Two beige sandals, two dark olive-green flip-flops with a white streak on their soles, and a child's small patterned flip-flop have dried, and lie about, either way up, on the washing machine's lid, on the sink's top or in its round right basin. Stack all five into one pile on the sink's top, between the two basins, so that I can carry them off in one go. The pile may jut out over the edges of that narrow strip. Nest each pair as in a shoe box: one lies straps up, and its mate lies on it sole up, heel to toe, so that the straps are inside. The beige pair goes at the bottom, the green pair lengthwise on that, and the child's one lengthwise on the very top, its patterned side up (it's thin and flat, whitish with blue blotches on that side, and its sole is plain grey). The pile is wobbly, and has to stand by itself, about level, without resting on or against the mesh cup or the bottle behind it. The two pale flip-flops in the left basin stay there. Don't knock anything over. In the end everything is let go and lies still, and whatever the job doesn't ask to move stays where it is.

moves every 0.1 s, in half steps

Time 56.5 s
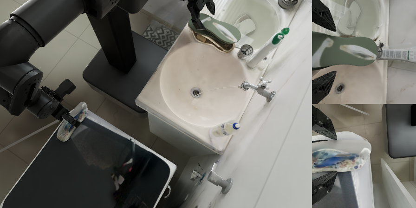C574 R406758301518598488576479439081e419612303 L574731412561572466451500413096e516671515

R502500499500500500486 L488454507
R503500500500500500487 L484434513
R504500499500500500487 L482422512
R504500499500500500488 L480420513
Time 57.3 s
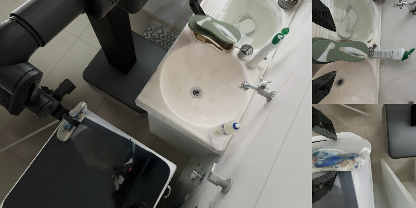C574 R406758302517598488576479439079e419611303 L569710415561572466451500413096e516666519

R504502499
R504502499
R504502499
R504502499
R504502499
R504502499
R514488492502504499506
R525474483503510497500
R536474468502514496500
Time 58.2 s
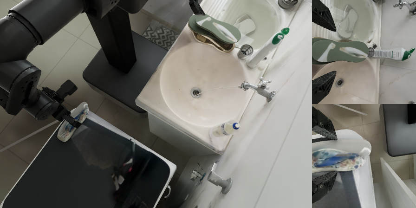C574 R409755300517598489573480435079e419608303 L569710415561572466451500413096e516666519

R535482464502516496500
R551484459503522495500
R560482450505528496500
R577476433507534492500
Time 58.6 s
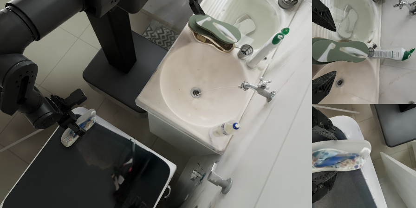C574 R416753293517598490561482423079e420604304 L569710415561572466451500413096e516666519

R589472426508540491500
R600470410507544492500
R609470405508548491500
R616470402508550488500
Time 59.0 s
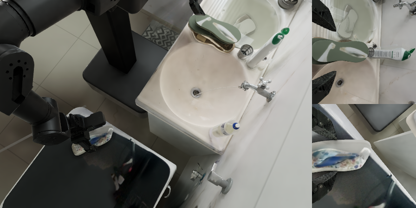C574 R437748275518598492525488404079e421601304 L569710415561572466451500413096e516666519

R618468398508552488500
R618470401508552488500
R620472404508550488500
R609476412508544491500
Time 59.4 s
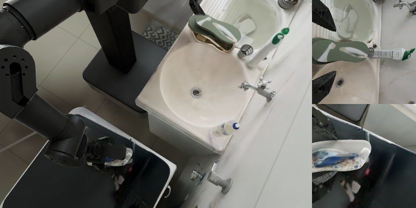C574 R458743256520598492486495401079e422606302 L569710415561572466451500413096e516666519

R604476419507540489500
R589480431505536491500
R578482440504532492500
R565488453504524492500
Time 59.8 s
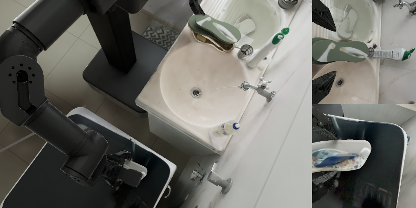C574 R471740244521597491462500407079e425616299 L569710415561572466451500413096e516666519

R554490459502518493500
R540498470503516495500
R537502476502512496500
R522502485500506497516
